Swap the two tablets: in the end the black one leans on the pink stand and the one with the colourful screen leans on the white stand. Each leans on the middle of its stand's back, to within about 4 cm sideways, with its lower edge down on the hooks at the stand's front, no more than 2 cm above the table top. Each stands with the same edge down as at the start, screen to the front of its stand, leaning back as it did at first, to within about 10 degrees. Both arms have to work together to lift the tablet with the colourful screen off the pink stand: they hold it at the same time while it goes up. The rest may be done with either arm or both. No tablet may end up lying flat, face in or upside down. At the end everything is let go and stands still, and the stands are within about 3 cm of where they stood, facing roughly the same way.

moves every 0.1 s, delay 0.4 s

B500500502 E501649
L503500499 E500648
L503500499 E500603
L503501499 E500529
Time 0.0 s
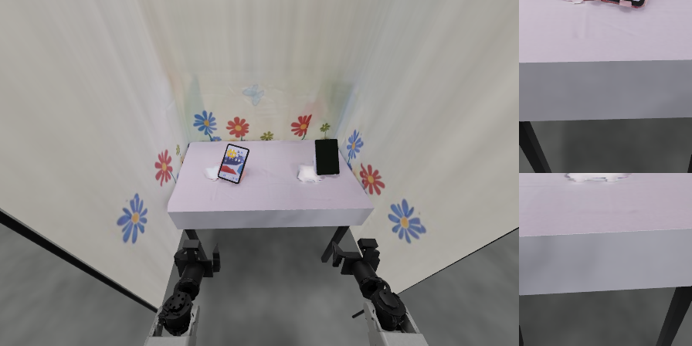C543 R578654326501535594600502498089e568646167 L454655325501536593600501499089e458645165 E500546

L502501499
hold
R500492500e500493500 L501493500e501493500
R500486500e500486500 L501486500e500486500
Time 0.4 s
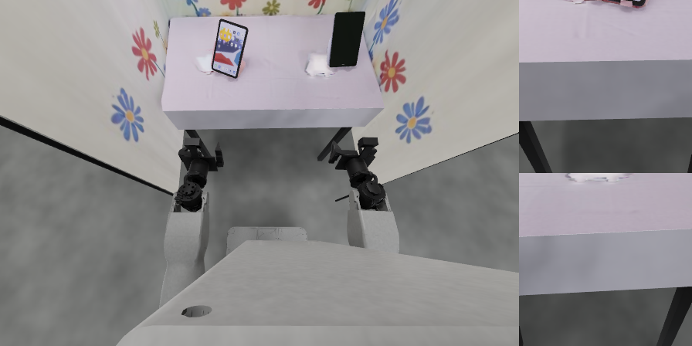C573 R578646324502535594600502497090e568638166 L454647324501536593600501498089e458637165 E500572

R500480500e500480500 L501480500e500480500
R500477500e500478500 L500478500e500478500
R500477500e500478500 L500478500e500478500
R500477500e500478500 L500478500e500478500
R500477500e500478500 L501478500e500478500
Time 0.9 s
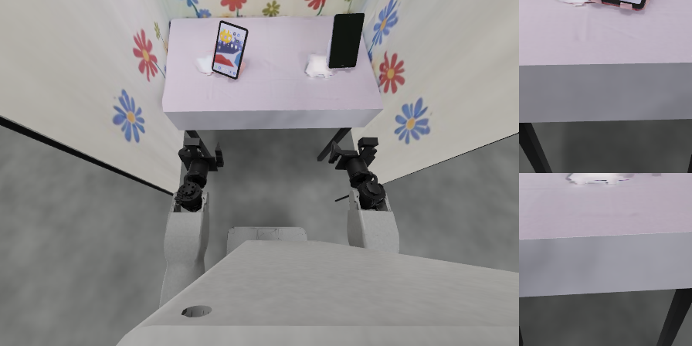C573 R578646324502535594600502497090e568638166 L454647324501536593600501498089e458637165 E500572

R500477500e500477500 L501478500e500477500
R500477500e500477500 L500478500e500477500
R500477500e500477500 L500477500e500477500
R501478500e500478500 L500477500e500478500
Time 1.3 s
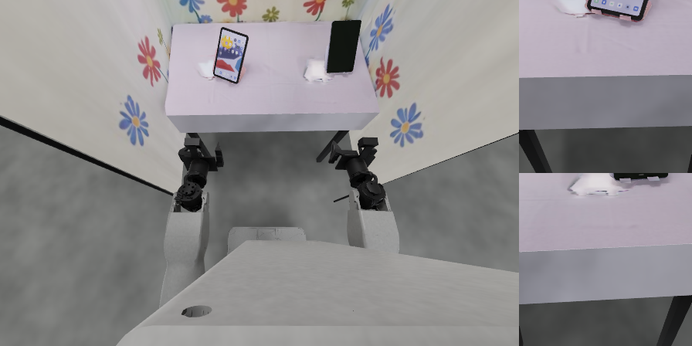C573 R578646324502535594600502497090e568638166 L454647324501536593600501498089e458637165 E500572

R501478500e500478500 L500478500e501478500
R500478500e500478500 L501478500e501477500
R500477500e500478500 L501478499e500477499
R500477500e500478500 L500478499e500477499
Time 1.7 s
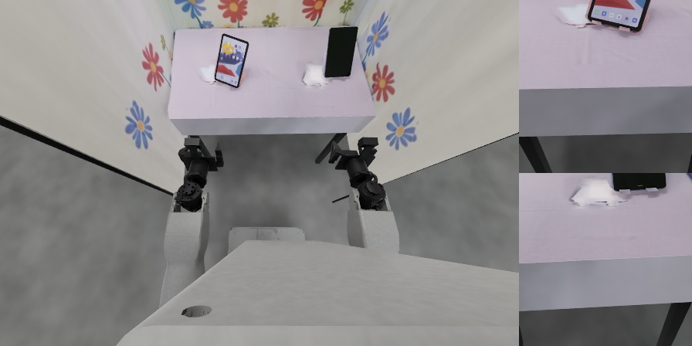C573 R578646324502535594600502497090e568638166 L454647324501536593600501498089e458637165 E500572

R500478500e500478500 L500478500e500477500
R500477500e500478500 L500478500e500477500
R500478500e500478500 L500478500e500477500
R500477500e500478500 L500478500e500477500
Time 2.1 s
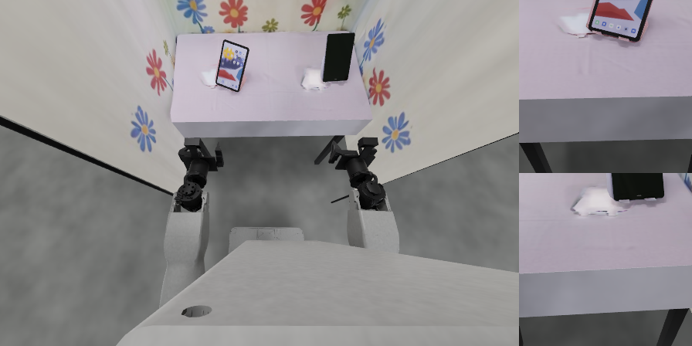C573 R578646324502535594600502497090e568638166 L454647324501536593600501498089e458637165 E500572

R500478500e500478500 L500477500e500477500
R500477500e500478500 L500477500e500477500
R500478500e500478500 L501478500e500477500
R500478500e500478500 L501478500e500477500
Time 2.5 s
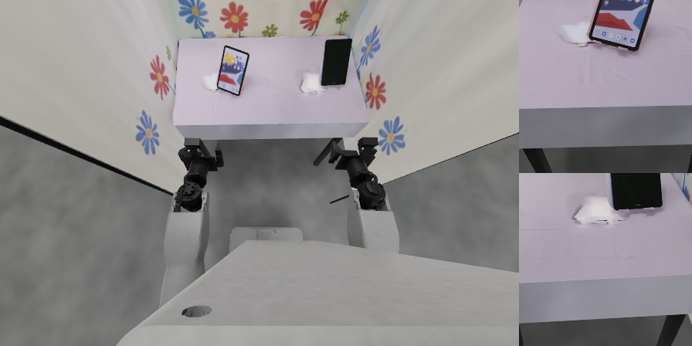C573 R578646324502535594600502497090e568638166 L454647324501536593600501498089e458637165 E500572

R500478500e500478500 L500478500e500477500
R500477500e500478500 L500478500e500477500
R500477500e500478500 L500478499e500477499
R500478500e500478500 L500477500e500477500
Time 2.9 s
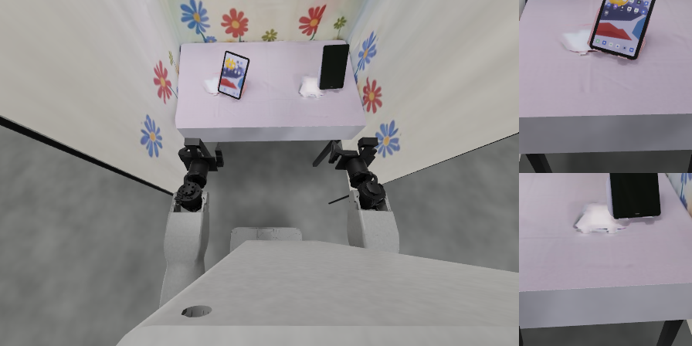C573 R578646324502535594600502497090e568638166 L454647324501536593600501498089e458637165 E500572

R500478500e500478500 L500478500e500478500
R500477500e500478500 L500478500e500478500
R500478500e500478500 L500478500e500477500
R500477500e500477500 L500477500e500477500
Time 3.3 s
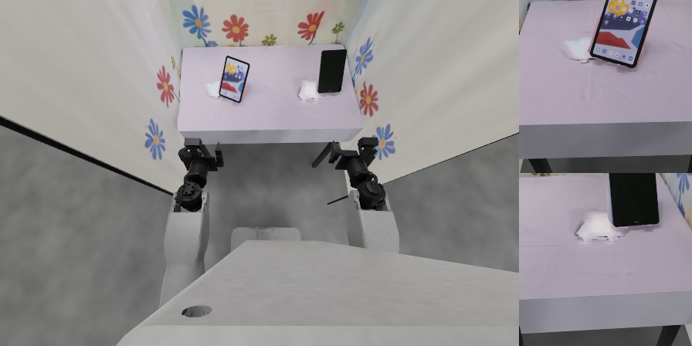C573 R578646324502535594600502497090e568638166 L454647324501536593600501498089e458637165 E500572

R500477500e500477500 L501477500e500477500
R500478500e500478500 L500478500e500477500
R500478500e500478500 L500478500e500478500
R500478500e500478500 L500477500e500478500
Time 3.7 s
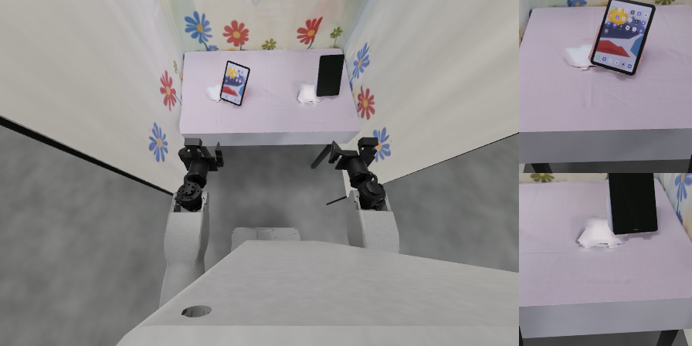C573 R578646324502535594600502497090e568638166 L454647324501536593600501498089e458637165 E500572

R500477500e500478500 L500477500e500477500
R500477500e500478500 L500478500e500477500
R500478500e500478500 L500478500e500477500
R500480500e500480500 L500480500e500480500
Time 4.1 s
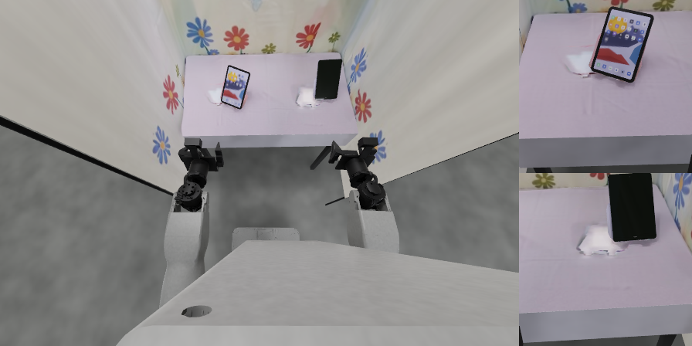C573 R578646324502535594600502497090e568638166 L454647324501536593600501498089e458637165 E500572

R500487500e500487500 L500487500e500487500
R500493500e500493500 L500493500e500493500
R500497500e500497500 L500497500e500497500
Re500498500 Le500498500
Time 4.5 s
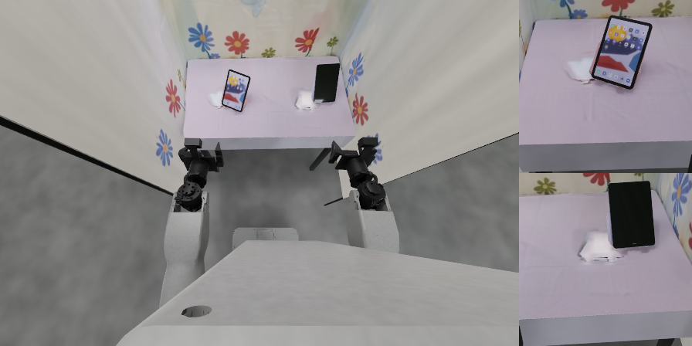C573 R578646324502535594600502497090e568638166 L454647324501536593600501498089e458637165 E500572

Re500499500 Le500498500
hold
hold
hold
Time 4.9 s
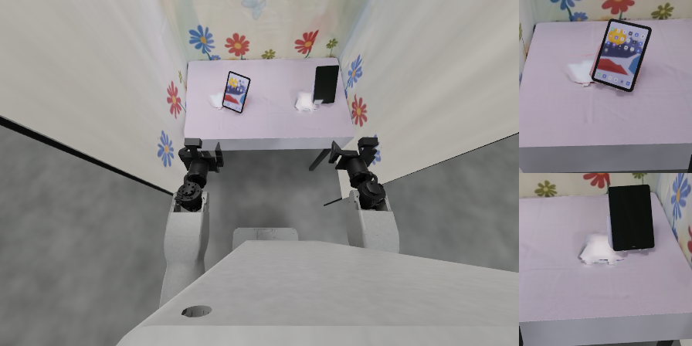C573 R578646324502534594600502497090e568638166 L454647324501536593600501498089e458637165 E500572

hold
B505500501
B510500501
B515500502
B518500502
B519500503
B520500503
B520500502
B520500502
B520500502
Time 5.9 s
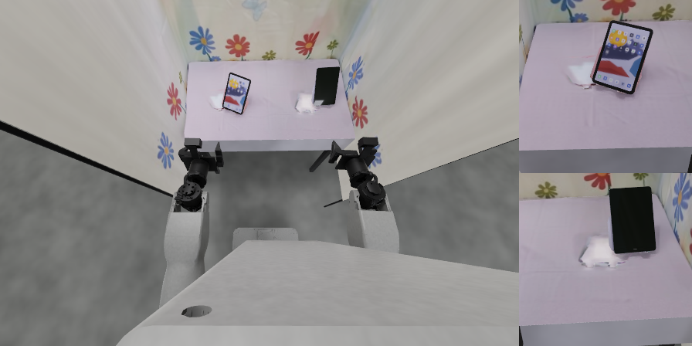C573 R578646324502534594600502497090e568638166 L454647324501536593600501498089e458637165 E500572

B519500503
B519500503
B519500503
B519500502
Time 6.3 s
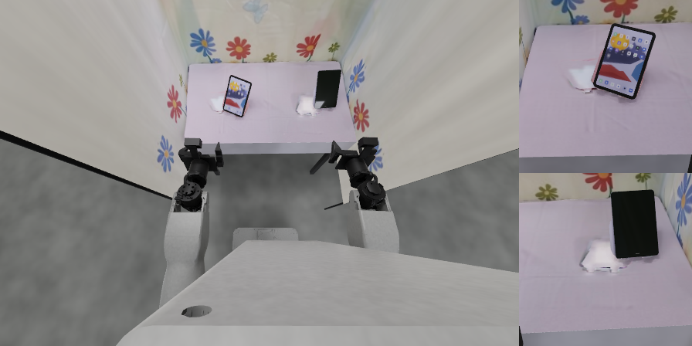C573 R578646324502534594600502497090e568638166 L454647324501536593600501498089e458637165 E500572

B520500502
B520501502
B520501503
B520501503
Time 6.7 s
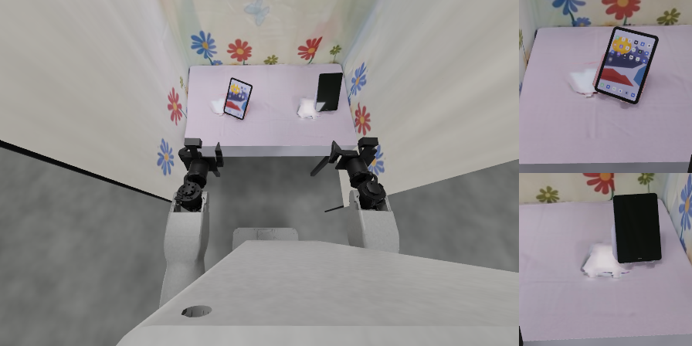C573 R578646324502534594600502497090e568638166 L454647324501536593600501498089e458637165 E500572

B519501503
B519501502
B519501502
B519501502
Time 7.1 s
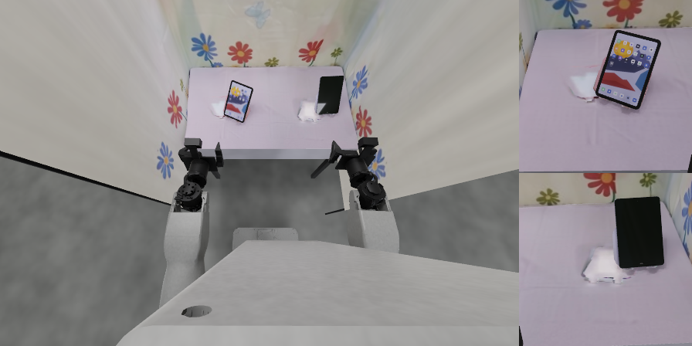C573 R578646324502534594600502497090e568638166 L454647324501536593600501498089e458637165 E500572

B520501503
B520501503
B520501502
B520501502
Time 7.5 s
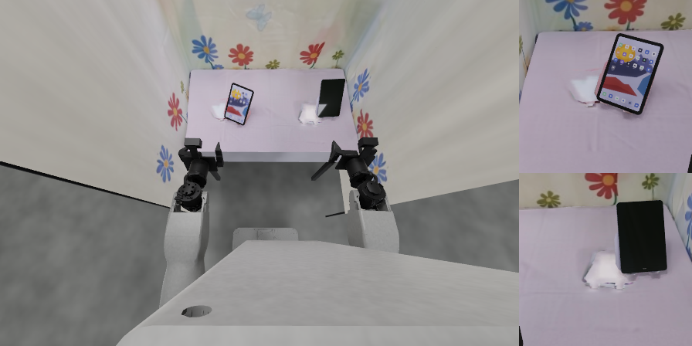C573 R578646324502534594600502497090e568638166 L454647324501536593600501498089e458637165 E500572

B519502502
B519502503
B519502503
B520502503
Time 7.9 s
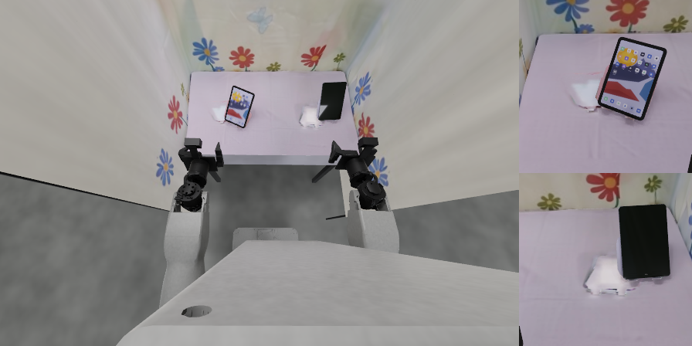C573 R578646324502534594600502497090e568638166 L454647324501536593600501498089e458637165 E500572

B520501503
B520501502
B520501502
B519502502
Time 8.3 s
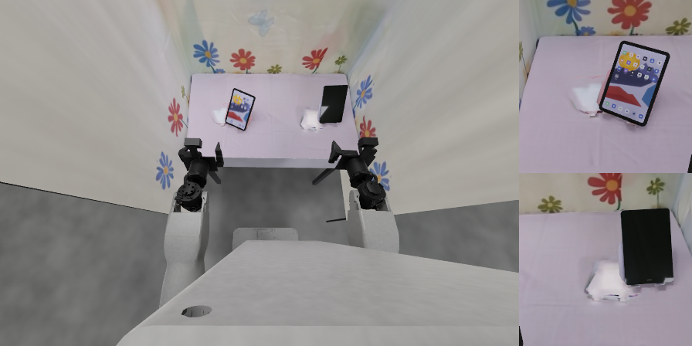C573 R578646324502534594600502497090e568638166 L454647324501536593600501498089e458637165 E500572

B519502502
B519502503
B520502503
B520502503
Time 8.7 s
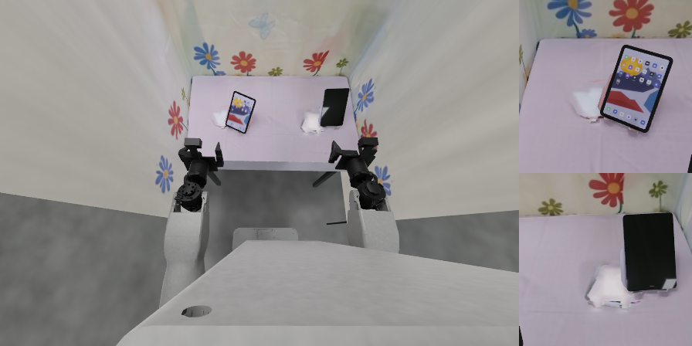C573 R578646324502534594600502497089e568638166 L454647324501536593600501498089e458637165 E500572

B520502502
B520501502
B519501502
B519501503
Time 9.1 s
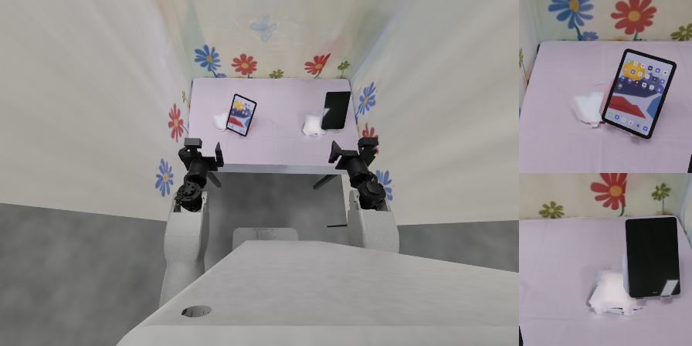C573 R578646324502534594600502497089e568638166 L454647324501536593600501498089e458637165 E500572

B519502503
B520502503
B520502502
B520502502
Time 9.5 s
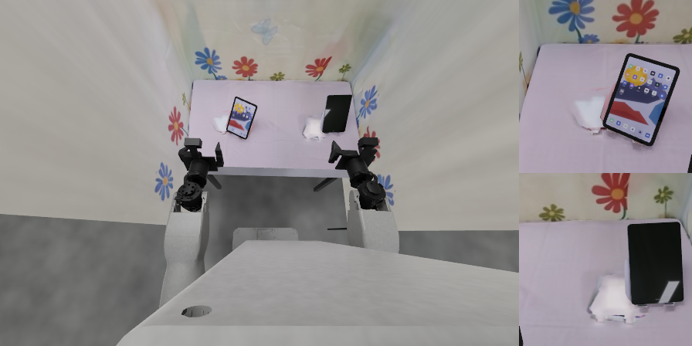C573 R578646324502534594600502497089e568638166 L454647324501536593600501498089e457637165 E500572

B520502502
B519501502
B519501503
B519501503
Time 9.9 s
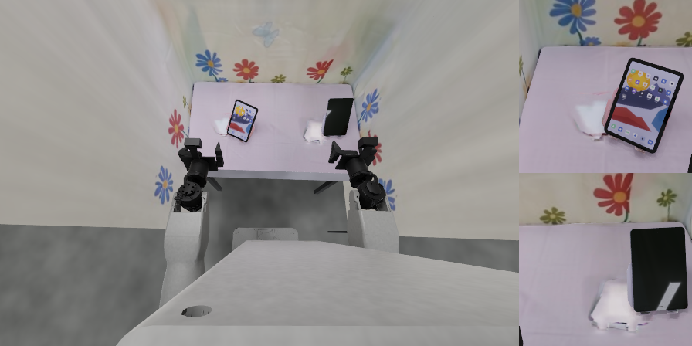C573 R578646324502534594600502497089e568638166 L454647324501536593600501498089e458637165 E500572

B520502503
B520502502
B520502502
B520502502
